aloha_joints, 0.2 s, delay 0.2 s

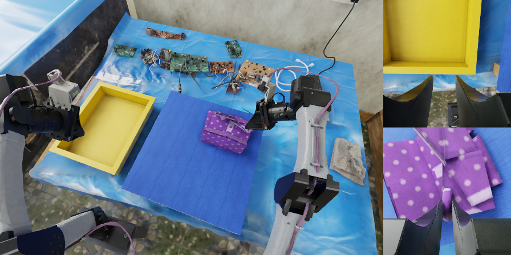R joints 2 142 147 -86 -50 -39, 466 -131 174, 7 77 -63, 74 -47 -49, 12. L joints 35 74 84 -72 20 32, 240 388 261, 56 -3 -83, -3 -100 1, 29. Camera 67 -34 814, 45 14 -88, 29 -96 0
[0.606, 1.286, 1.464, -1.254, 0.350, 0.550, 0.34, 0.042, 2.479, 2.569, -1.494, -0.879, -0.672, 0.14]

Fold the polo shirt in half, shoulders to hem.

[0.606, 1.286, 1.464, -1.254, 0.350, 0.550, 0.34, 0.111, 2.183, 2.499, -1.532, -0.760, -0.789, 0.00]
